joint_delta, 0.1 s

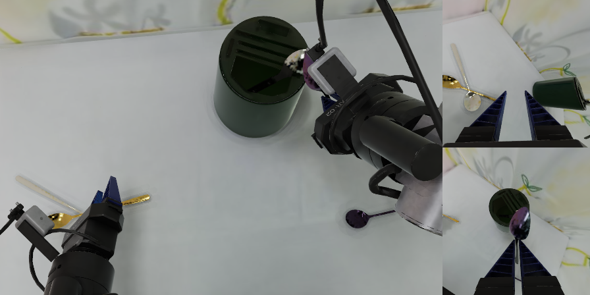R joints -41 -64 23 -140 -55 88 -58, 388 -170 272, 55 23 -80, 56 -82 15, 11. L joints 35 7 -14 -141 2 43 39, 312 183 134, 82 -7 -56, 39 -65 65, 42. Camera 180 7 1018, 20 -2 -98, -11 -99 0

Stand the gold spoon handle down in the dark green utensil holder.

R499499501500500499501489 L466474516487474605439499
